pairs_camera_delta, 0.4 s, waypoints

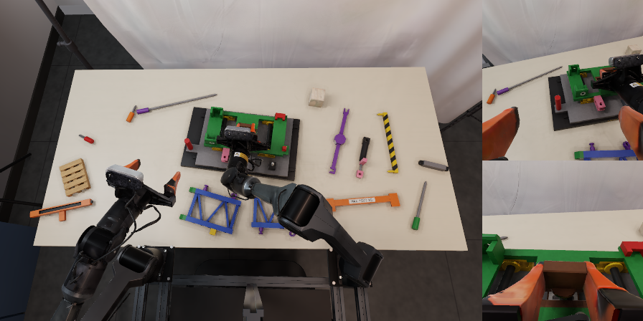R 15 -110 968, 16 -76 63, 99 13 -9, 38. L -211 26 725, 29 -63 72, 95 29 -13, 98. Camera 980, -3 -33 -94

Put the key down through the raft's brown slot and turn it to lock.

R: position x=+1 y=-2 z=-1 rotation rx=-1.7 ry=-0.2 rz=+0.3 grip=-38 | L: position x=+0 y=+0 z=+0 grip=+1
